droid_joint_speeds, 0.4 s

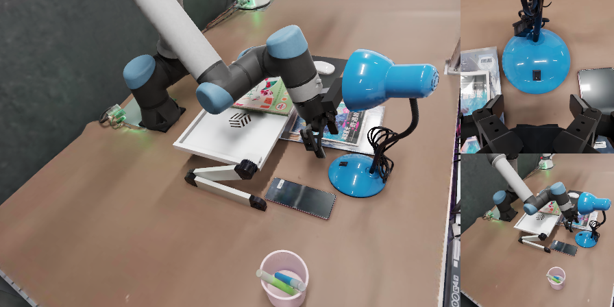R joints -197 -68 113 -157 -85 -11, 637 -32 93, 37 -3 -93, -8 -100 0, 84. Camera 746 -544 634, -45 53 -72, 86 47 -19

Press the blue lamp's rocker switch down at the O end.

[0.00, -0.01, -0.01, 0.03, -0.01, 0.00, 0.00]
